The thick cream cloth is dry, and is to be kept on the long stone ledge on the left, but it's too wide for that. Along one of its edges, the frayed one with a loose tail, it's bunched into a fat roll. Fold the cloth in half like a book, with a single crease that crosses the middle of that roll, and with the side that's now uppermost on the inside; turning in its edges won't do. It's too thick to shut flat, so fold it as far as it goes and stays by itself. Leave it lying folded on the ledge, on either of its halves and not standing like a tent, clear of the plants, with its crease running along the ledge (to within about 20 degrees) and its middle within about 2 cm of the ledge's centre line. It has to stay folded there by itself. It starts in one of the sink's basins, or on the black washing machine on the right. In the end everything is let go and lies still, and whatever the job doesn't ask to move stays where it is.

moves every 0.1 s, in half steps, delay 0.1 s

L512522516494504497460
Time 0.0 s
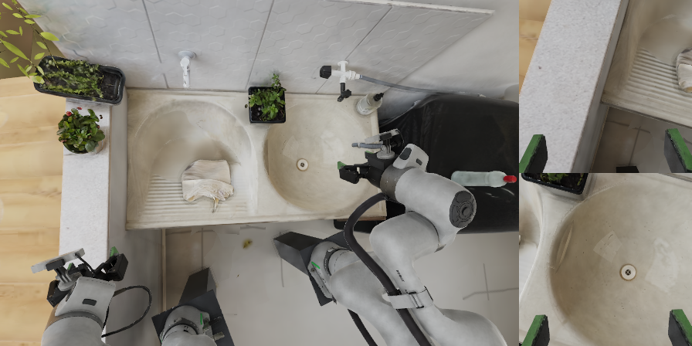C578 R598695290482588544593501536090e638652145 L430691225480586548593502536091e500652090

L523546534489506494460
L533566549485508492460
L533556549487508492461
L536558558487508492471
L538560560487508492481
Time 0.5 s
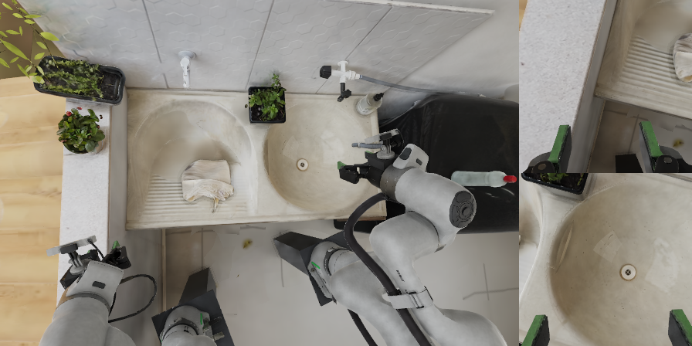C578 R598695290482588544593501536090e638652145 L433699229483589542595502532052e496647094

L541564566487508490491
L534550557489506490500
L536552560489506490500
L537554564487506490500
L541560568485506490500
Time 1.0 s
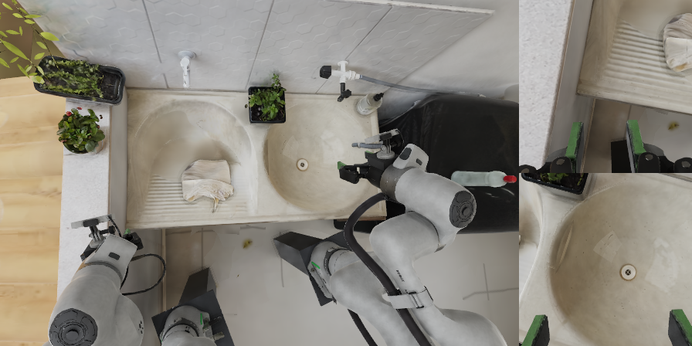C578 R598695290482588544593501536090e638652145 L438710235489593535596501527038e491639102

L536548560489504492500
L535550564487504492500
L537554566487506490500
L542562571485506490500
L536550562489506490500
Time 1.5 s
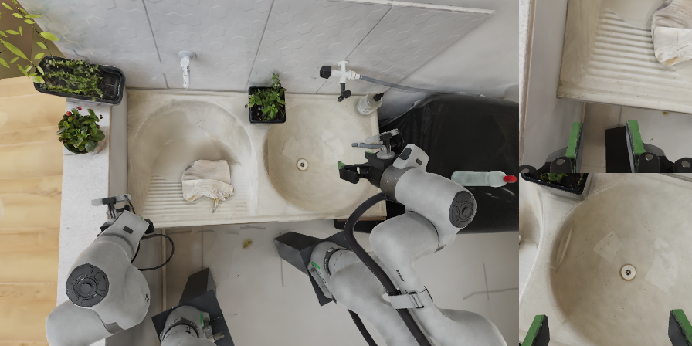C578 R598695290482588544593501536090e638652145 L444721244495596526598499521038e484631117

L535554564489506492500
L537556566487506490500
L540564570485508490500
L536552562489506492500
L535556564489508492500
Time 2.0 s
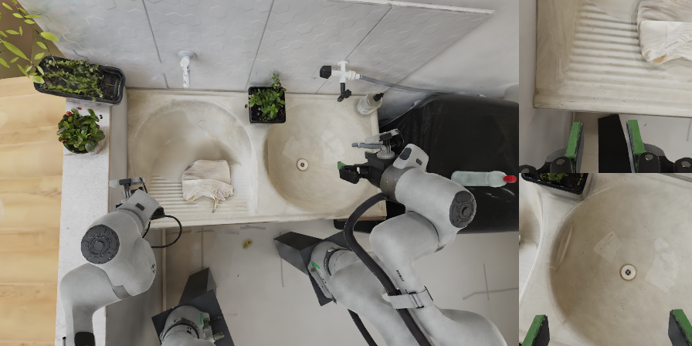C578 R598695290482588544593501536090e638652145 L450732252501599517598496517038e478626134

L537558566487508490500
L543564569485508490500
L534552559489508490500
L536556562487510490500
L537560564487510490500
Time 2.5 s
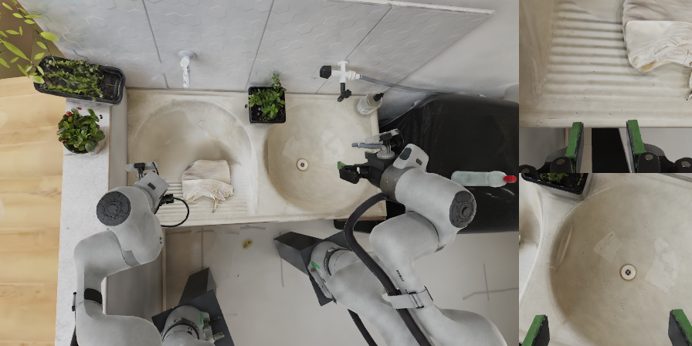C578 R598695290482588544593501536090e638652145 L455743261506599508599493514038e474625151

L543564569485512490500
L536552556487510490500
L538556556485510490500
L540558558483510490500
L542560561483510490500
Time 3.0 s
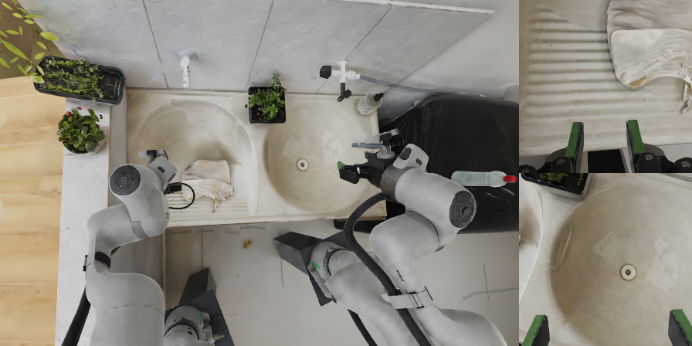C578 R598695290482588544593501536090e638652145 L460755269510600500599490510038e471628169

L539550554485510490500
L535546549487508490500
L532540543489508490500
L529532538489508490500
L527526534491508491500
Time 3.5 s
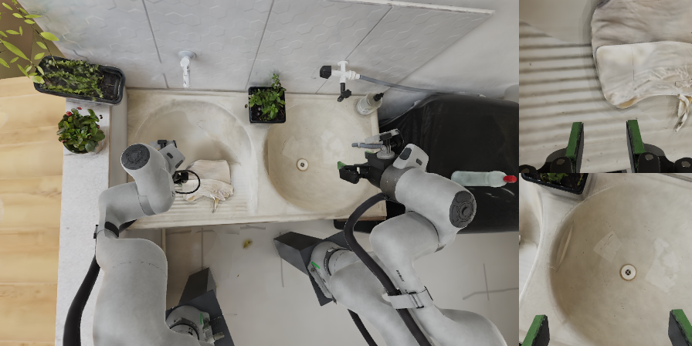C578 R598695290482588544593501536090e638652145 L465765277513599492599487506038e469634183

L526520530491506493500
L523514525493504493500
L521510521495504493500
L520508519495504493500
L520508517495504493500
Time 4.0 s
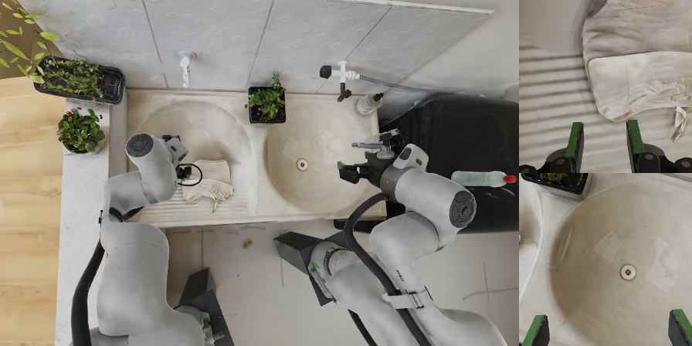C578 R598695290482588544593501536090e638652145 L467770281515598487599485505038e468638190

L520508515495504493500
L518506513497504495500
L517500510497504495500
L515496506
L513492506
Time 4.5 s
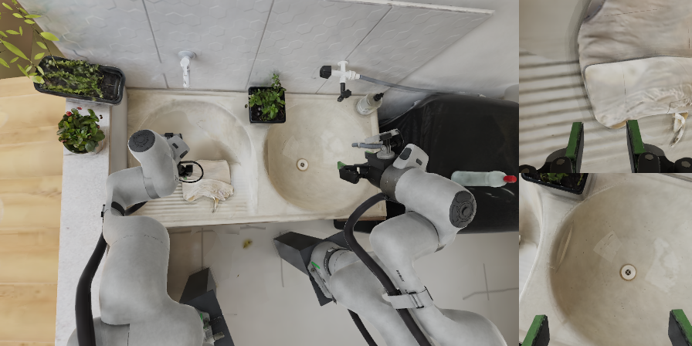C578 R598695290482588544593501536090e638652145 L468772282516598485599484504038e468641193

L512492504
L512492502
L510494501
L508496501
L504498501
